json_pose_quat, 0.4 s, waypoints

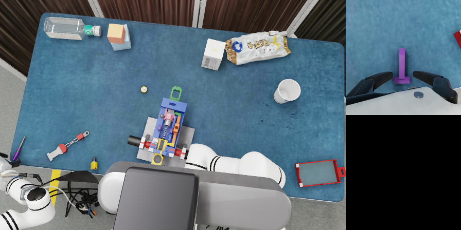R 264 -311 41, 38 -8 -92, -19 -98 1, 31, tips -10 73 129, -9 126 135, -15 88 81, -33 87 76, -52 92 73. L 211 527 32, 33 -6 -94, 19 98 0, 33, tips -7 70 138, -6 126 145, 6 89 89, 23 90 84, 42 97 82. Camera 197 -20 1105, 21 3 -98, 13 -99 0
{"right": {"position": [0.264, -0.311, 0.041], "rotation": [0.024, 0.975, -0.094, 0.200], "gripper": 0.031, "thumb": [-0.010, 0.073, 0.129], "index": [-0.009, 0.126, 0.135], "middle": [-0.015, 0.088, 0.081], "ring": [-0.033, 0.087, 0.076], "little": [-0.052, 0.092, 0.073]}, "left": {"position": [0.211, 0.527, 0.032], "rotation": [0.168, 0.093, 0.981, -0.016], "gripper": 0.033, "thumb": [-0.007, 0.070, 0.138], "index": [-0.006, 0.126, 0.145], "middle": [0.006, 0.089, 0.089], "ring": [0.023, 0.090, 0.084], "little": [0.042, 0.097, 0.082]}}

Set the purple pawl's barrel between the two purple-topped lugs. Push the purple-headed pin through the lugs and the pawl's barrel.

{"right": {"position": [0.273, -0.312, 0.014], "rotation": [0.019, 0.976, -0.103, 0.193], "gripper": 0.029}, "left": {"position": [0.218, 0.525, 0.009], "thumb": [-0.007, 0.071, 0.138], "index": [-0.006, 0.125, 0.145]}}
